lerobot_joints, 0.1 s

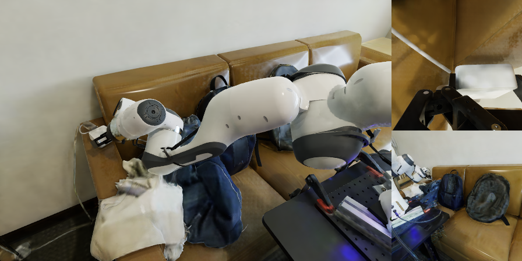R joints 52 95 -24 -35 -3 173 42, 662 620 266, 64 35 -69, -43 90 6, 73. Camera 26 617 823, 65 -38 -66, -45 -89 6
{"j1.pos": 52.5, "j2.pos": 95.2, "j3.pos": -24.2, "j4.pos": -35.4, "j5.pos": -3.1, "j6.pos": 172.6, "j7.pos": 41.8, "grip.pos": 83}

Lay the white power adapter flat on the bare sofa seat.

{"j1.pos": 52.5, "j2.pos": 95.2, "j3.pos": -24.2, "j4.pos": -35.4, "j5.pos": -3.1, "j6.pos": 172.6, "j7.pos": 41.8, "grip.pos": 38}
